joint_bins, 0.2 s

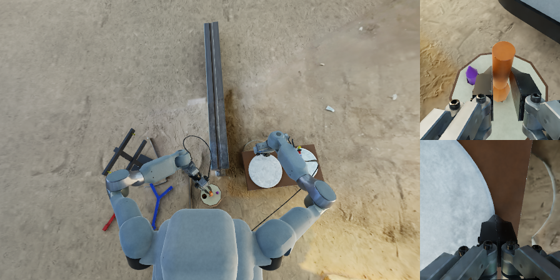R joints -15 40 -38 70 -17 -5 -66, 503 -350 162, 7 6 -100, 98 20 8, 0. L joints 12 -55 62 -80 -18 -17 65, 242 -17 191, -56 -54 -63, -70 72 0, 16. Camera 79 -26 1516, 36 1 -93, 0 -100 -1

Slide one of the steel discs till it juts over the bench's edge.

123 121 128 138 129 125 131 0 128 128 128 128 128 128 128 0
